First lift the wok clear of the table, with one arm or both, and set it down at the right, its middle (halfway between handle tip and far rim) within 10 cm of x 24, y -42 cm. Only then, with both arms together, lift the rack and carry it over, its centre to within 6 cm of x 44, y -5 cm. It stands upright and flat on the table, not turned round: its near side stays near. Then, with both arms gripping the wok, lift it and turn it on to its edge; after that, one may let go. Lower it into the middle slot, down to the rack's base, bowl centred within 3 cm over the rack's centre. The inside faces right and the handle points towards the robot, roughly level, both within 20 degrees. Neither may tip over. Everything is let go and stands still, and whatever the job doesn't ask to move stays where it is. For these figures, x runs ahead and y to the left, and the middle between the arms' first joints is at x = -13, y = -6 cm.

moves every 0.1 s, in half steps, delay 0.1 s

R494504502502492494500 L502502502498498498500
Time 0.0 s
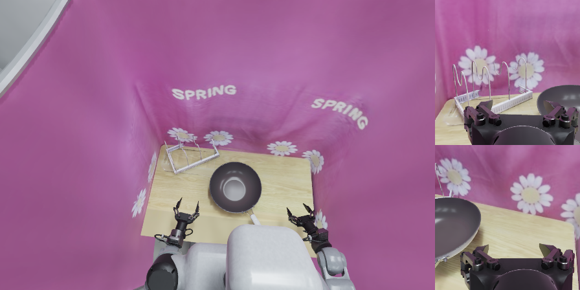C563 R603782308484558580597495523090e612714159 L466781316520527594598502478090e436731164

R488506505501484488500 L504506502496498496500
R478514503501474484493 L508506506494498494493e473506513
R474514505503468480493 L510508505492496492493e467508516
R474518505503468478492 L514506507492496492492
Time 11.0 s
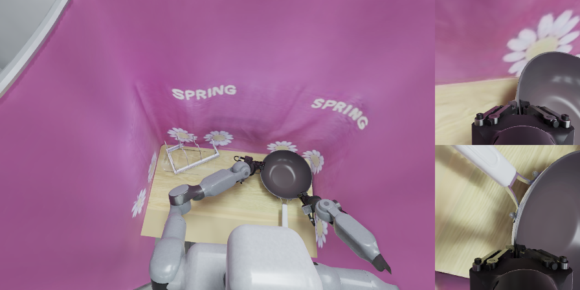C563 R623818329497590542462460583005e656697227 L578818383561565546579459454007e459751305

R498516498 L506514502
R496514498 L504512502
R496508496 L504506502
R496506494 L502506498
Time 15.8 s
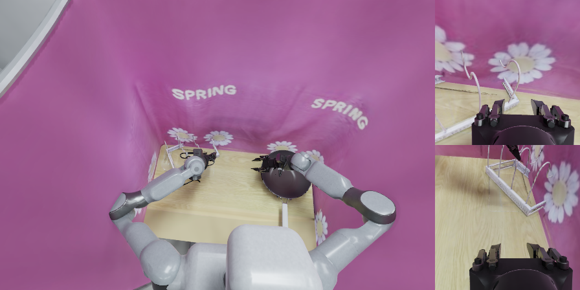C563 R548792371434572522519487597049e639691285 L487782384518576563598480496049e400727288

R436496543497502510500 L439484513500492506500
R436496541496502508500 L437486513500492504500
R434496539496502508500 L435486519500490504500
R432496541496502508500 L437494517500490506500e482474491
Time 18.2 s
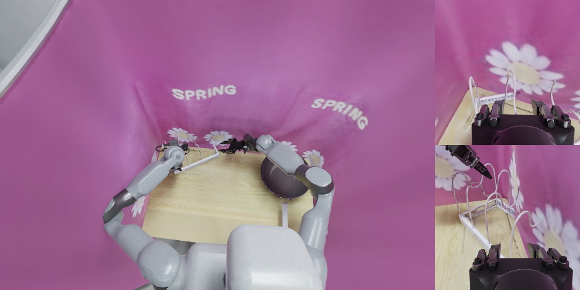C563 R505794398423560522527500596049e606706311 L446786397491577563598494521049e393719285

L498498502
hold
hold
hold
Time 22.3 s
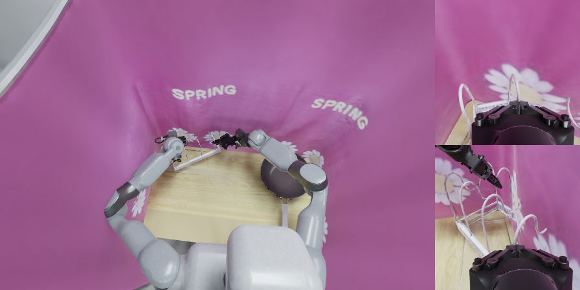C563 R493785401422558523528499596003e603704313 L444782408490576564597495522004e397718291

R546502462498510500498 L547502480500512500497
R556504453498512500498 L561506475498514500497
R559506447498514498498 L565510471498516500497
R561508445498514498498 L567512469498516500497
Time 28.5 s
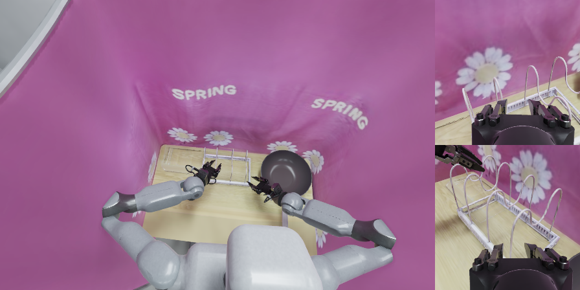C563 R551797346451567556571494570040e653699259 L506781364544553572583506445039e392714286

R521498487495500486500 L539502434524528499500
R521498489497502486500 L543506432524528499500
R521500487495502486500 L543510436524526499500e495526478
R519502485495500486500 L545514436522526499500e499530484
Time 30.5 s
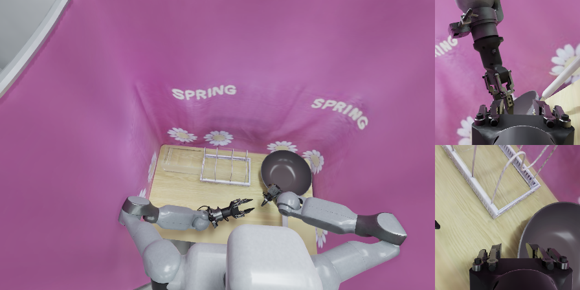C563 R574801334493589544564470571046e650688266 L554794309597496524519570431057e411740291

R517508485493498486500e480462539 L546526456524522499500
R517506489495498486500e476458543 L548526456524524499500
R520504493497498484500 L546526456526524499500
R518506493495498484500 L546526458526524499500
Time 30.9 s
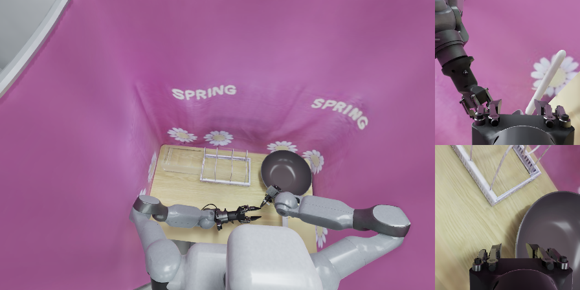C563 R578802332502591541560466572046e646683272 L564798299600492505510582443060e420746294

R517510489495498486500 L546524460526524499500
R520508493495498484500 L548524462528526499500e553522513
R518510491495500484500e457462552 L546522462526526499500e553520511
R510504500498498490500e460460544 L529516483516512499500
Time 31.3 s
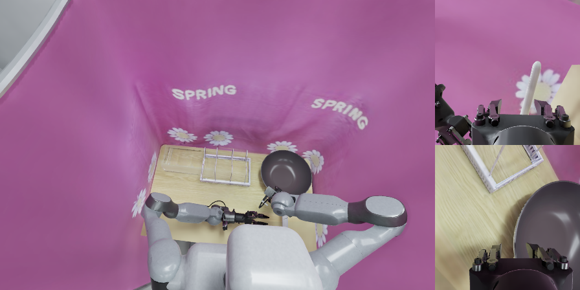C563 R581804330512592537557463573046e641679280 L574802289598491484501591459060e431749298

R508504498498498490500 L525512485514512499500
R512506497498500490500 L527512479516516499500
R508508496498498492500e456468540 L529506479516516499500
R506506496498500494500e452458538 L518508491510508500500
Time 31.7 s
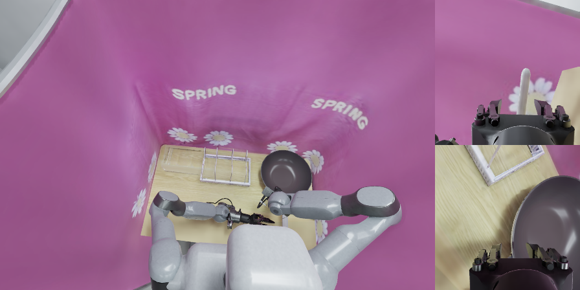C563 R583806329516592536556462574046e635674286 L580804285596493473498595469060e438751300

R508502502498498492500 L514508493510508500500
R506502504498498494500 L513506489510508500500
R506504500498500494500e455468530 L514502491508508500500
R506504498e446460535 L512504493506506500500
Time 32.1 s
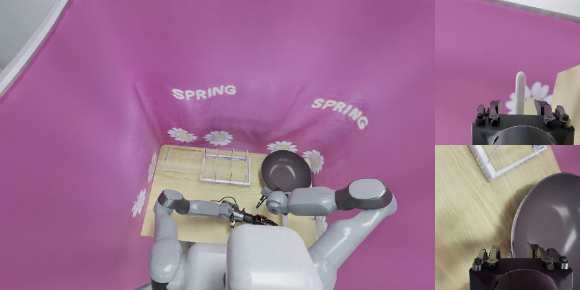C563 R584807329520592534555461574046e628668292 L583805283594494468497597475060e442751301

R506500502500496494500 L510504496506506500500e508506498
R508500502500498494500 L508504494506506500500e508508496
R506502500e453474524 L510502496506504500500
R504504498498500496500e443468527 L510502494506504500500
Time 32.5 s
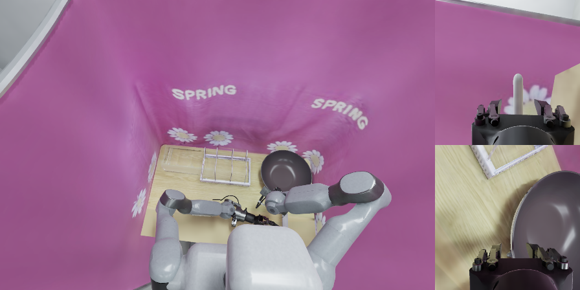C563 R584807329521592534554460575046e621664296 L585805281593496464497598479060e445751302

R506498502500498494500 L506502498
hold
hold
hold
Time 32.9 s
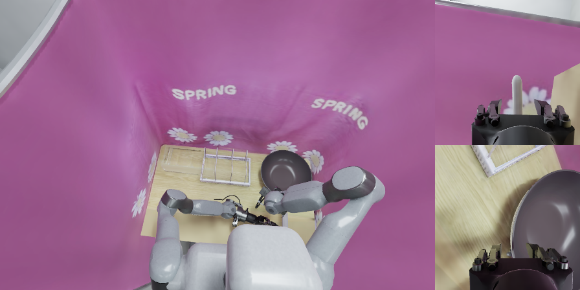C563 R585807329523591534552459575046e615662299 L585805281593496463497598481060e447752302

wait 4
R506522506 L522500491
R513544513 L543498484
R519556513498502498486e473528529 L551496475500502500487
R519554511496502498486e469526530 L547500480500500500487
R517546513498500498490 L541500486500498500490e521528477
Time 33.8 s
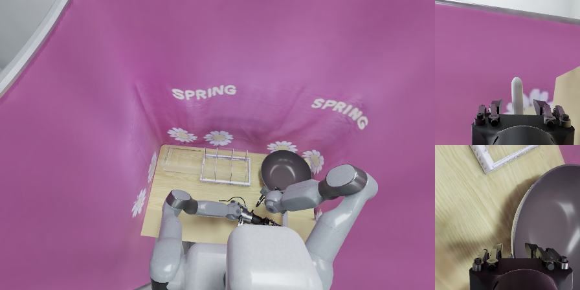C563 R588817332523591533553459575034e613666303 L595805277592497462496598483048e453754300

R513542513 L537500484e517528473
R508528504500500500468 L520498491498500500460
R504512498498498500468 L506498496498500500460
R502504498498500500479e492498504 L500504502498500502466
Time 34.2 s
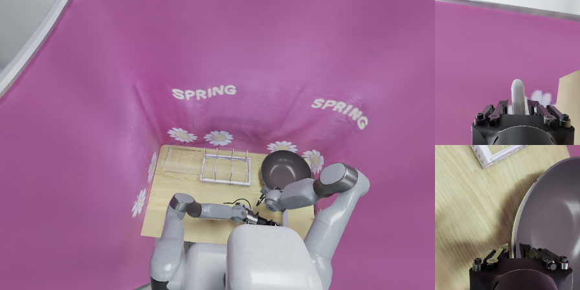C563 R589821334523591533553460575004e611669305 L599805275592496462496598482021e455757298

L500502502500500500480
L500502502500500500480
L498502502500498500480
R500472498 L500474502
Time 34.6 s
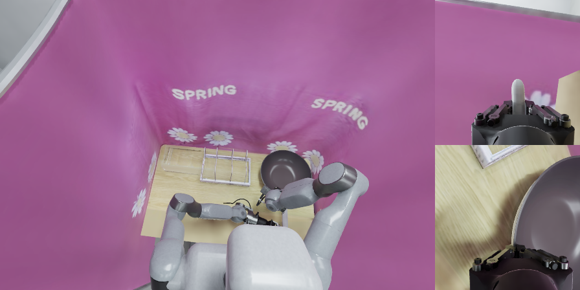C563 R589821334523592533553460575004e611667305 L599805275592496462496598482021e454756299

R500444498 L500444502
R502426506 L500428506
R505422514 L501428514e466490504
R504450510e491452480 L500456510e478500497
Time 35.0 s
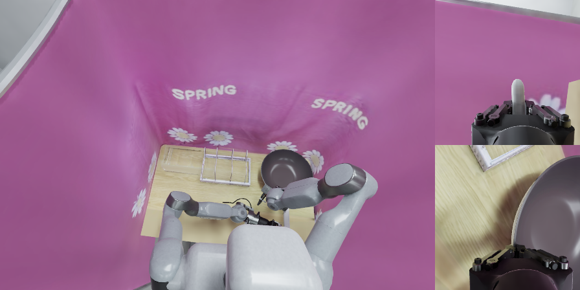C563 R589809333523592532553461575004e611660301 L599792274592497462496598482021e451754300

R506478508e486476495 L500482508
R504492504 L500496506
R504492506 L500498506
R504494506 L500498508
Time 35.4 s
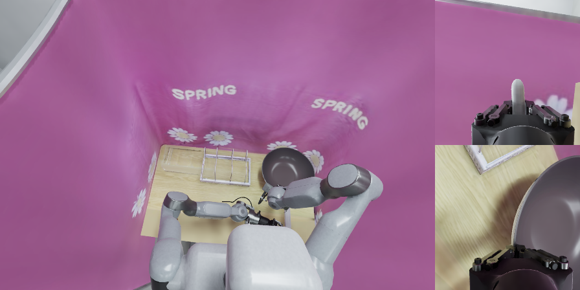C563 R589808332523592532553461575004e611655298 L599791274592497462496598481021e447753301

R504494506 L500498508
R504494506 L500498508
R504494506 L500498508
R492468508504498502497 L492476508502498504490
R481442511504498508497 L485454511502498510490
R469406518507498512496 L477424517505498514490
R463386520509498516496e510406415 L473408517507496516490
R459378520509498518496e505404404 L469402518507496516490e441452517
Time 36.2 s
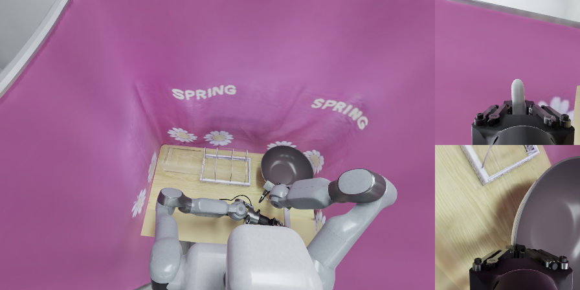C563 R582794333514593533555465576005e614645288 L595779275592507462485597483021e441747304

R459378518509498518496 L467400518507496516490e447454513
R451382520509498522496 L461410518507496520490
R443386521511498527496e521448395 L455420520509496526490
R445404521511498525496e512460413 L457438522509496524490
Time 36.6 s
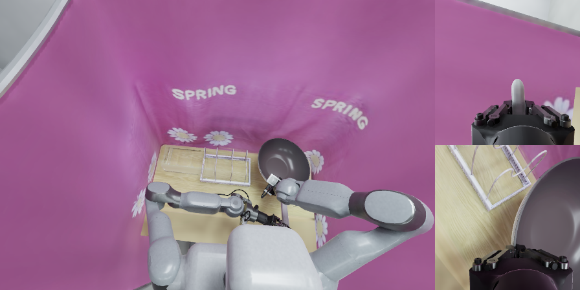C563 R572773335497593536559473576005e618633270 L586763276590524464469594485021e431736308

R453422518511498521496 L463452520509496520490
R455434514509500522496 L465460518509494522490
R469452514507500516496 L477472517507496514490
R465450514507498516496e504488462 L475472519507496514490e486472505
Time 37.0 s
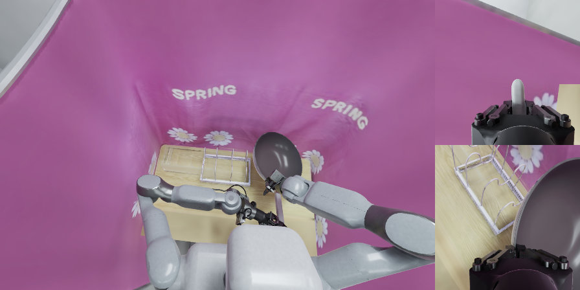C563 R563761336484590540563478575005e621629258 L580755277586538466456589488021e427724312

R453440512507498522496e508490458 L467470518507496520490e486464507
R447430517509496526496 L461464522509494522490
R467452514509498516496 L477478519507496512490
R465454514509498518496 L473484519507496514490
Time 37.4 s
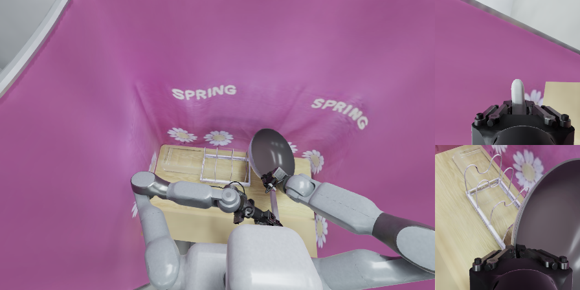C563 R555752337471586542564485575005e625630251 L572750278580551468444582490021e425715314

R448446511507498526495 L459482518507496524490
R443442515509498528495 L459480522511494523490
R441444515509496528495 L457484524511494523490
R434442511510496532495 L449486521509496528490
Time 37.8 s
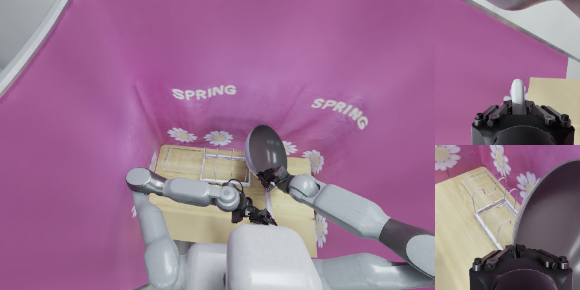C563 R545744339456578544565494576005e631634248 L562747280569566472429570492021e424706315

R444448511509496528495 L459488522509496522490
R444448509509496530495 L457488522509496522490e502466504
R434442507510496534496 L447488521509494528490e504460506
R446452505509496526495 L461490518507494522490
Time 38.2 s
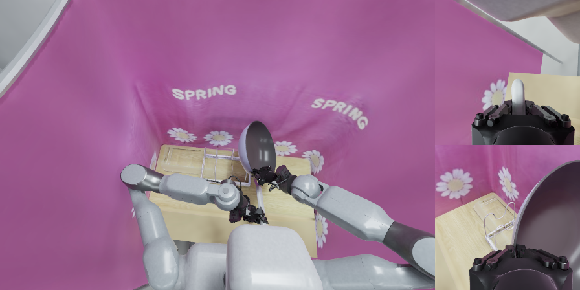C563 R537737340443567547565502576006e636640248 L553746282558578476419558493021e424698316

R442454503509494528495e530542506 L457494518507496524490
R430448505510494538495e535554518 L439496521510496532490
R424446508510494544495 L431500525512494535490
R428456504510494542495 L435508523510494534490
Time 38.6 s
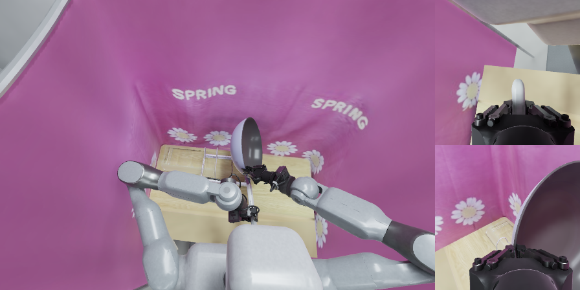C563 R525730342427549549561513578006e641649253 L539746284537591482407537494021e426688317

R434466501510494540495 L435514521510496534490
R436466501510494540495 L433516519510496534490
R438468499510494538495 L435514519510496532490e509420490
R446472497508494532495 L441512517507496528490e507416486
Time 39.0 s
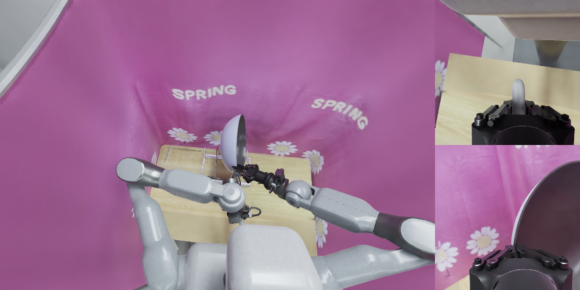C563 R514727343417527549555523580005e642657262 L526749286516598488401515493021e428677317

R458474498507494524496 L457508518507498520490
R462476496507494520496e498528536 L465508516505498518490
R464474494507494520496e498530532 L469506514505498516490e511444485
R468472492507494518496 L473506511505498514490e509434480
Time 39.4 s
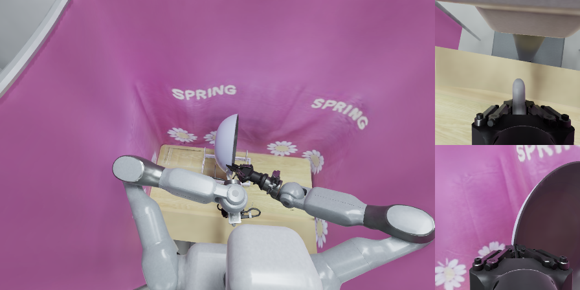C563 R510727344414517549552528581005e642662269 L518750287504599490400503492021e430667315

R478470493507496512496 L485502513504498508490
R478472491506494510496 L487502511504498506490
R476470493509494512496 L485504511504498506490e505454482
R476470491509494512496e505528512 L483504511504498508490e509442476
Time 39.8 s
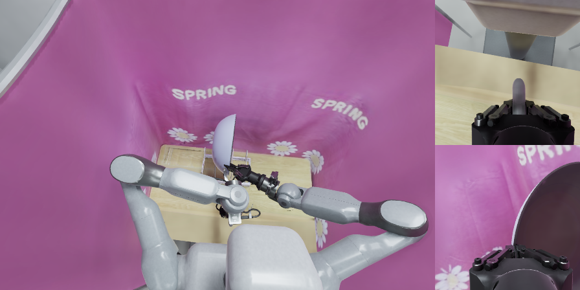C563 R508727344414513549550529581005e641665272 L516751288500600491400499491021e431660312

R478470491507496512496e508532506 L483502513504498508490
R480468493507496512495 L485502511502498506490
R480468491507496512495 L485502511502498506490e509462482
R480468491509496512496 L487502511504498506490e513452477
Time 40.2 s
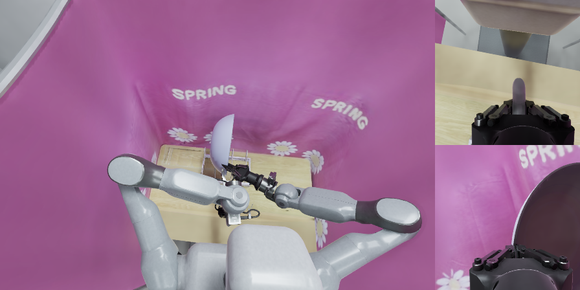C563 R506727344413509549549531581005e642669274 L514751288496600491400496491021e433653310

R484466493508496508495e506520502 L491502512504498506490
R486470491506494506495e508516496 L495502510
R490470491506496506495 L498500508
R490468493506496506495 L499500510
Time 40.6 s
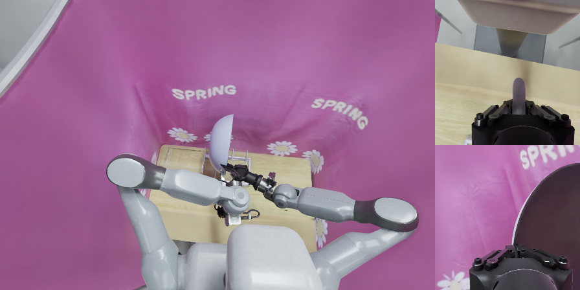C563 R505727344413508548548531582005e642672275 L513751288494600492401494491021e435649308

R490468493506496506495 L499500510
R490466491506496506495 L497500510
R488468491506496506495 L496500508
R488468491506496506495 L496500508
R494484490506496508495 L502518508
R498500490506494508495 L508534508
R503524488504494508495 L514554507502496504490
R507536488504494508496e514558501 L518566507500494504490e556518529
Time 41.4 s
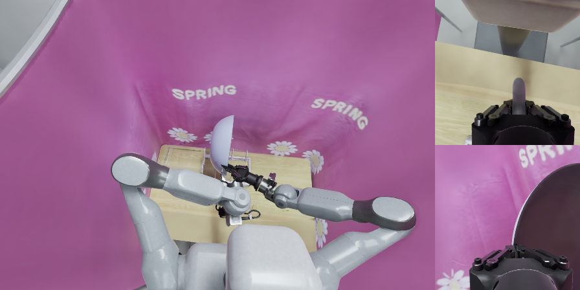C563 R507734344412507547547531583005e643677276 L515759289494600493401493490021e441652311

R509544488504492508496e516568497 L520572505500494504490
R510542492502494510496 L516570507
R506542496502496508496 L512568509500496504490
R504546494502496506496e502554506 L510568507e528568535
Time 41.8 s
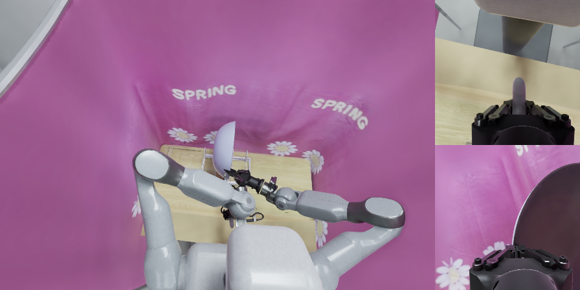C563 R511746344411506546545533583005e644686277 L519771288493599492401492489021e449658316

R498548494502494506496e502560504 L506568506496496502490e514578533
R496548494498496506496 L504564502494498500490
R494546496 L500564506496498500490
R490542497500496504496e494550508 L498564508e503564518
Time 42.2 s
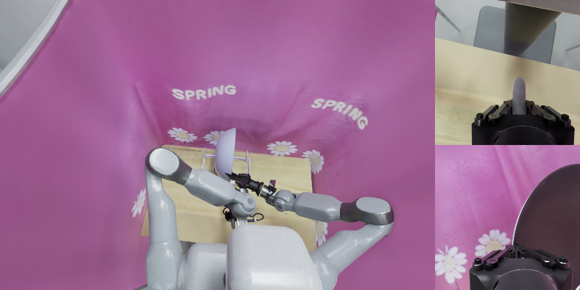C563 R513763344411508545545535582005e643697279 L521785288493599489401492489021e452671322

R488538495502496504496e498556500 L496562506498498502490e497572516
R490512495502496506496 L496540504
R488500497504498508496 L494530508
R488500499506498506496e500534494 L495534512
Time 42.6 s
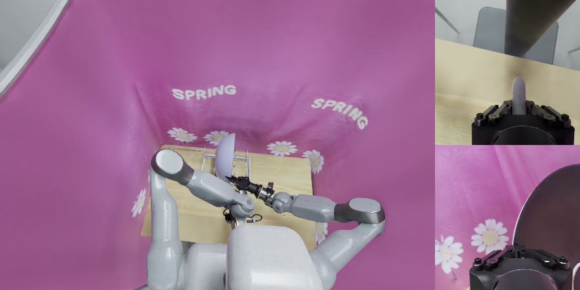C563 R512772344411509545545536582005e642704280 L521793288493599487401491489021e453681324

R490506497504498506496e501538488 L497534510e492544504
R492500498504498506496 L496526508e488546505
R492500496 L498520506
R492498498e501524488 L498514506
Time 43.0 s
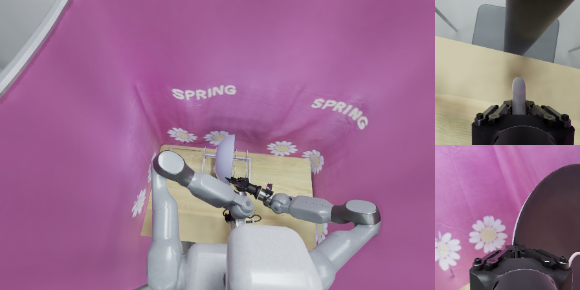C563 R512776344411508545544536582005e642709278 L521798288493599487401491489021e452687325

R492494498502498502496e505524482 L496510508
R496494500 L498506506500498500490e488526501
R500498502500500502496 L498504504e486528501
R500502502500500500496 L500502502
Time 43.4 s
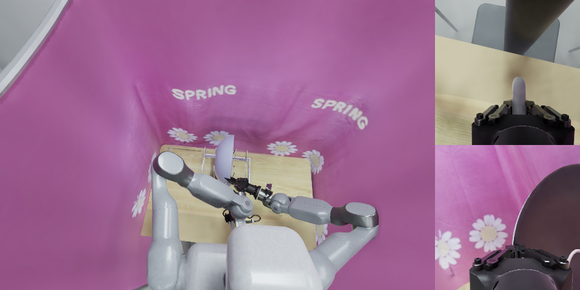C563 R512777344411508544544536583005e643712277 L521799288493599487401491488021e451689325

R502506502e505514486 L500502502498500502490
R502508504498502498496e505518482
R504506502
R504506502 Le494510500
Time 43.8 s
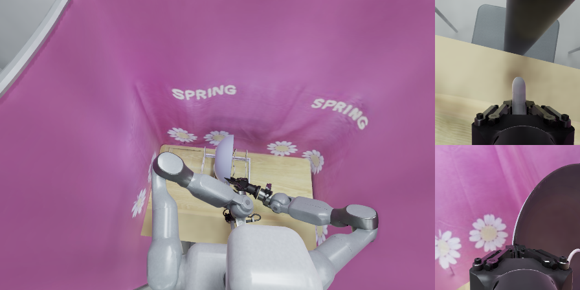C563 R512777344411508544544536582005e643713275 L521799288492599486401491488021e451691325

R504506502 Le494510500
R504506502
R504506502
R504506502
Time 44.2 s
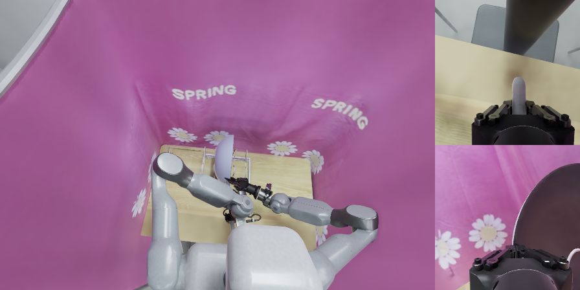C563 R512777344411508544544536582006e643714275 L521799288492599486401490488022e450691325

R504506502
R504506502
R502506502500500500516 L500500500500500500516
R502506502500500500516 L500500500500500500516
R502504502500500500513 L500500500500500500514
R496494498
R496492498
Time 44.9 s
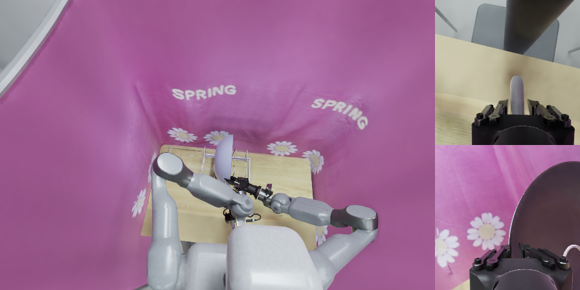C563 R513778344411509544545536582020e643714275 L521799288492599486401490488036e450692325

R496494500
R498494500
R514494493500500500515 L500484500500500500516
R531494486500500500515 L502468502500500500516
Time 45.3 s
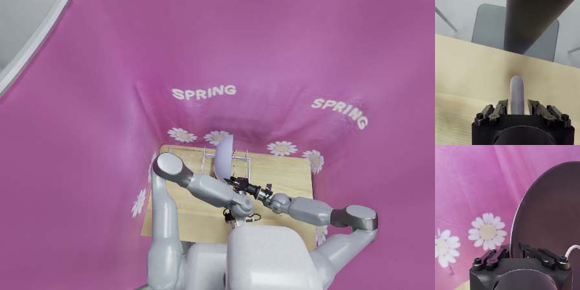C563 R514777343410508544544536582028e645712272 L521797288492599486401490488045e449690324

R553486477500502500510 L499448510502500498511
R563478473 L491438512
R567472473 L489436513
R543484486e523486447 L494462508
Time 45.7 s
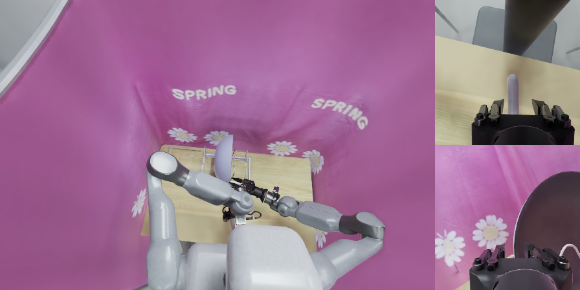C563 R523773338410508544543537582034e649709264 L520787290492599486401491488052e445685323

R540472490e521484443 L484464509
R541452482 L468454508e465446484
R547446484 L465450514e461436478
R543446488 L463456516
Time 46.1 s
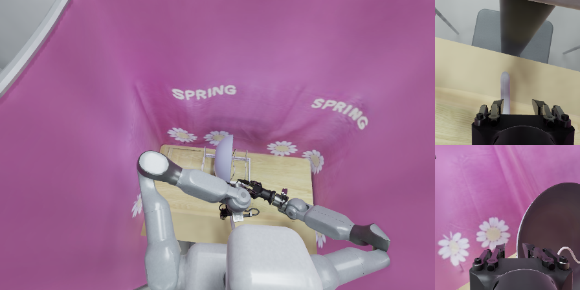C563 R530766334410509544544537582034e653705254 L515778291493599486401491488052e440678321

R528466495 L478476507
R514486501 L494492502
R504498502
hold
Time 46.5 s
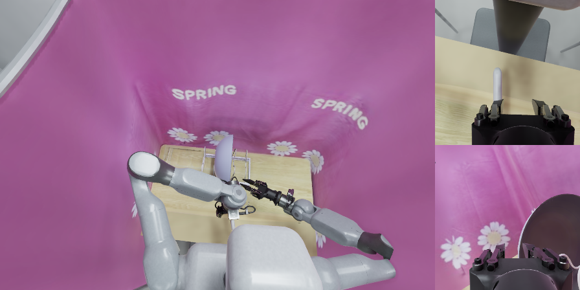C563 R533762333411508544544536582034e655702247 L512776292493599486401491488052e436673319

hold
hold
hold
hold
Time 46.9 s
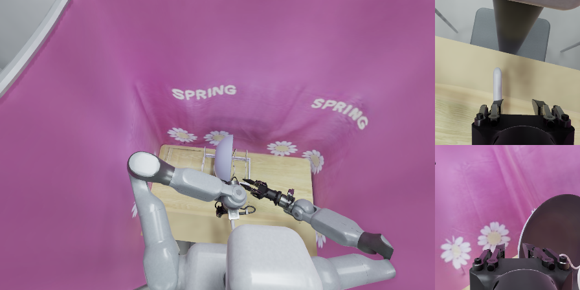C563 R533762333411508545544536582034e655702247 L512775292493599487401491488052e436673319

hold
hold
hold
hold
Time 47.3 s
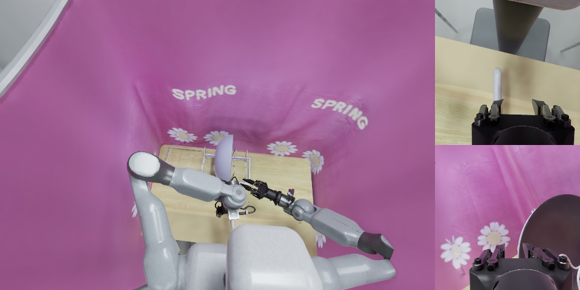C563 R533762333411508545544536582034e655702247 L512775292493599487401491488052e436673319

hold
hold
hold
hold
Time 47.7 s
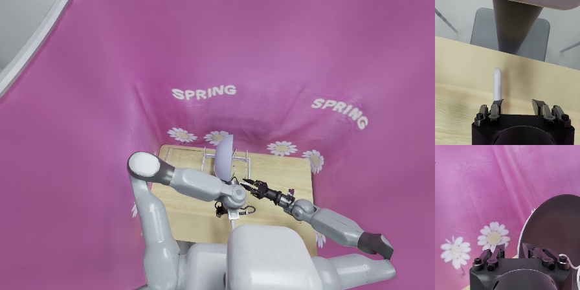C563 R533762333411508545544536582034e655702247 L512775292493599487401491488052e436673319

done
